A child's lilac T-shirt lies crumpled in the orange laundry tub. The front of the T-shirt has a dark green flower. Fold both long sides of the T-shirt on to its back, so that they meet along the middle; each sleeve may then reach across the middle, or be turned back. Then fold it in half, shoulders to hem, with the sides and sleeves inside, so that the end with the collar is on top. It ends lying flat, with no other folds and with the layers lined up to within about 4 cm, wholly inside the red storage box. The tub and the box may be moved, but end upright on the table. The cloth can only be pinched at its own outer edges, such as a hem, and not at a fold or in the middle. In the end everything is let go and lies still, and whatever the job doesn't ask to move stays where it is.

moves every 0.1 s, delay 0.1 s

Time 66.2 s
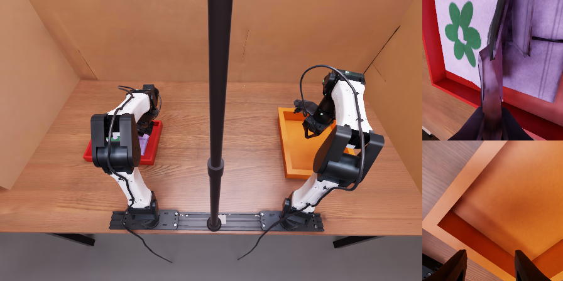C557 R593664365496600503582502557036 L421684379442581512580559488012

L507522495499496506490
L506519496499497506490
L506518496499498505490
L506518496498498505490
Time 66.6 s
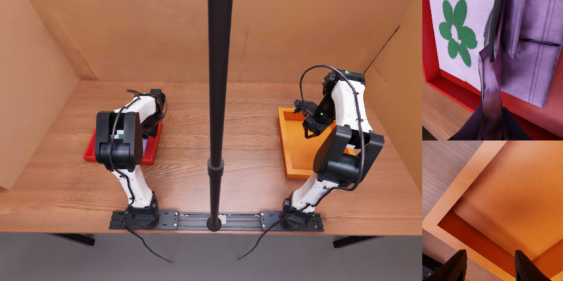C557 R593664365496600503582502557036 L423688379439579512578562491012

L506518495498499505490
L506518495498499505490
L504515494498499504490
L502513495497499504490
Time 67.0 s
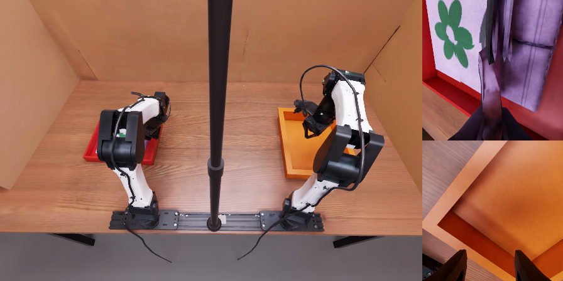C557 R593664365496600503582502557036 L424690379438577512577563492012

L501511495497499503490
L501511496497499503490
L502510496497500503490
L502510496497500503490
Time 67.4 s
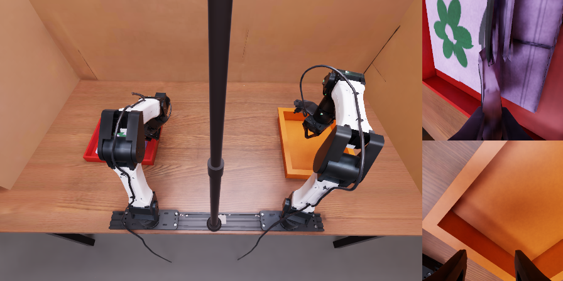C557 R593664365496600503582502557036 L424691379437577511577564493012

L501508496498500502490
L500505497
L500502499
hold
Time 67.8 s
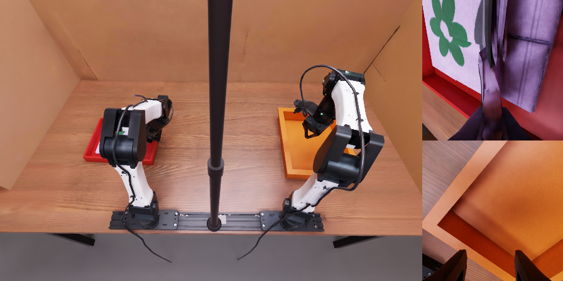C557 R593664365496600503582502557036 L425693378436576510575565491012

hold
hold
hold
L500501500500500500525
L500501499499500500525
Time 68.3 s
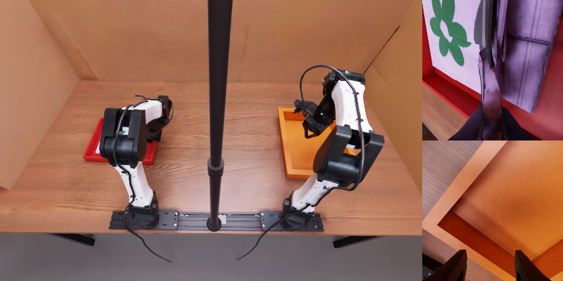C557 R593664365496600503582502557036 L425693378435576510575565491014

L500500499499500500518
hold
hold
hold
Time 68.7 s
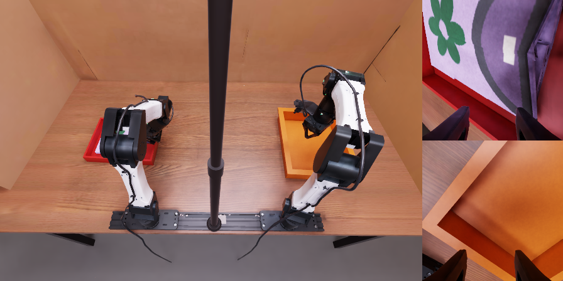C557 R593664365496600503582502557036 L425693378435576510575565491035

L518486500
L535473500
L543467507506500499500
L542470512511497498500
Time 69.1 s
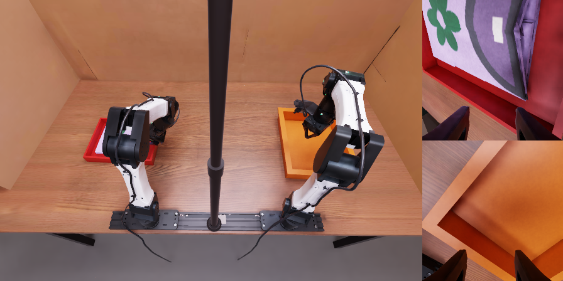C557 R593664365496600503582502557036 L431689375434575507574566485035

L538474508510496498500
L539476507509495497500
L539478506509495496500
L537481506508495496500
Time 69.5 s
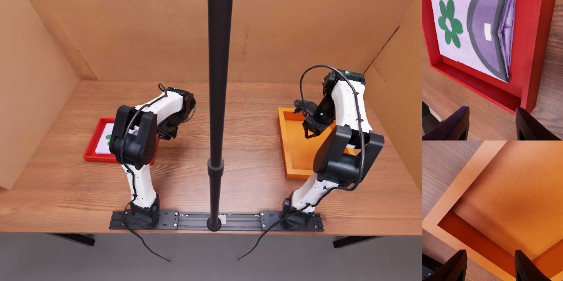C557 R593664365496600503582502557036 L444680376434574511573567487035

L527486505507496496500
L523488505506496496500
L520489503504496497500
L521489504504497497500
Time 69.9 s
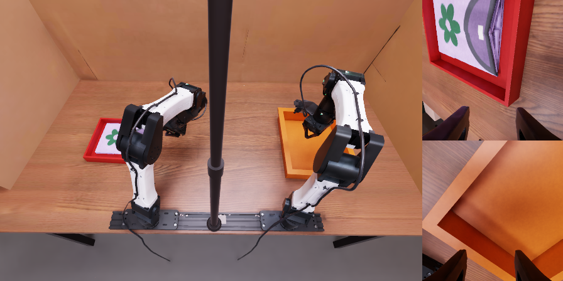C557 R593664365496600503582502557036 L453676376434574513573567491035

L519491503504497496500
L516492503504498496500
L513492502503498497500
L512493502502498497500
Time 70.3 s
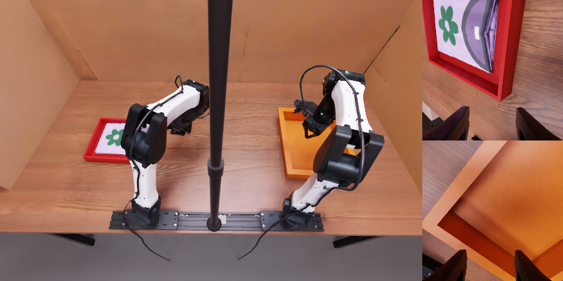C557 R593664365496600503582502557036 L457673376434574515574567493035

L511493502502498497500
L512493502502498497500
L511493502502499497500
L509496503502499497500
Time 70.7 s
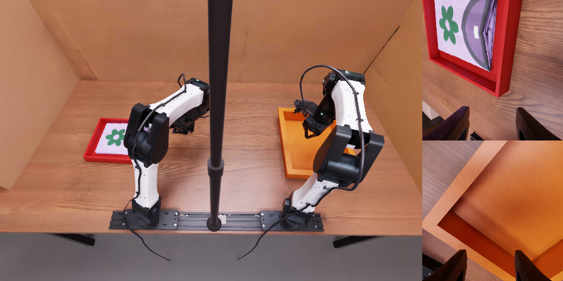C557 R593664365496600503582502557036 L460672376434574515574567494035

L506497502501499497500
L504497502501498497500
L504497502
L503497502
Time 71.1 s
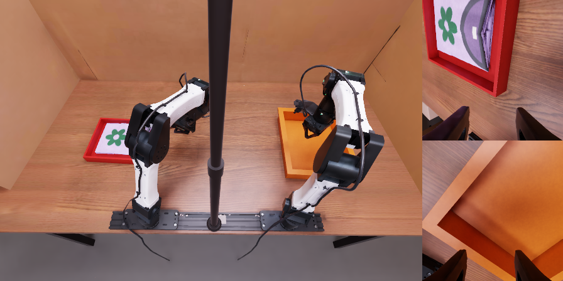C557 R593664365496600503582502557036 L461671376435574515574567495035

L503497501
L502498501
hold
hold
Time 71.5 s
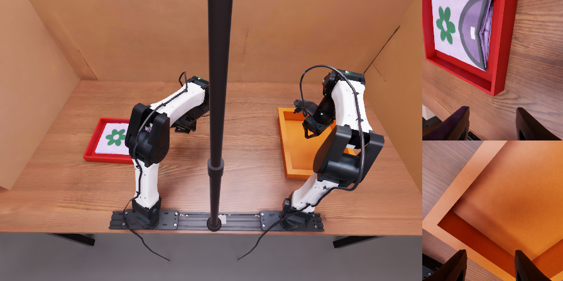C557 R593664365496600503582502557036 L462671376436575515576565496035

hold
hold
hold
hold
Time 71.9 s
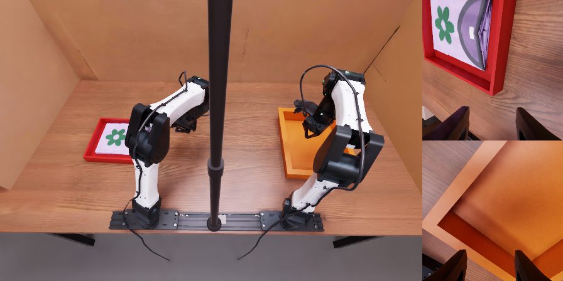C557 R593664365496600503582502557036 L462671376436576515576565496035

hold
hold
hold
hold
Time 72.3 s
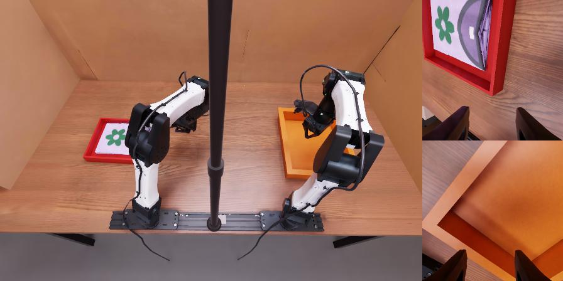C557 R593664365496600503582502557036 L462671376436576515576565496035

hold
hold
hold
hold
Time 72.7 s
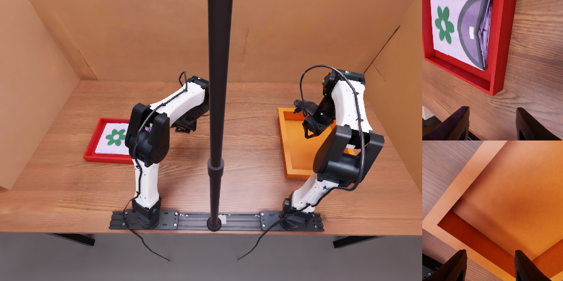C557 R593664365496600503582502557036 L462671376436576515576565496035

hold
hold
hold
hold
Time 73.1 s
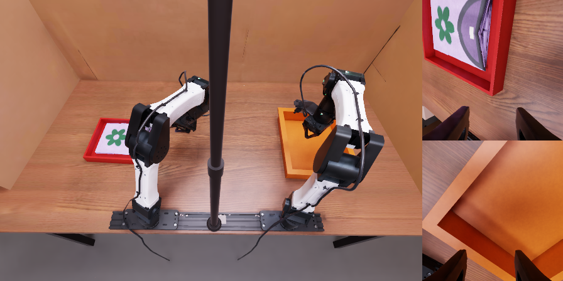C557 R593664365496600503582502557036 L462671376436576515576565496035

done
